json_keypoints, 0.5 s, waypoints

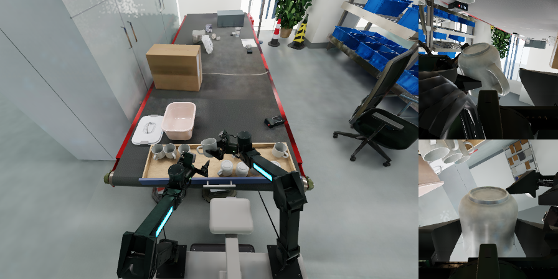R 447 72 274, 18 97 -13, -89 22 40, 73. L 385 120 260, 84 -50 -21, 48 86 -14, 87. Camera -66 53 959, 64 3 -77, 1 -100 -3
{"right": {"points": [425.4, -44.7, 289.5, 488.6, 62.1, 255.1, 405.5, 82.5, 292.5]}, "left": {"points": [284.3, 180.0, 285.9, 410.6, 165.5, 252.9, 358.9, 73.5, 268.0]}}

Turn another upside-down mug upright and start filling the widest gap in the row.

{"right": {"points": [433.3, -32.3, 257.7, 465.2, 84.7, 238.4, 418.8, 82.1, 215.5]}, "left": {"points": [292.1, 195.9, 286.5, 413.2, 172.7, 240.8, 349.3, 86.2, 241.9]}}
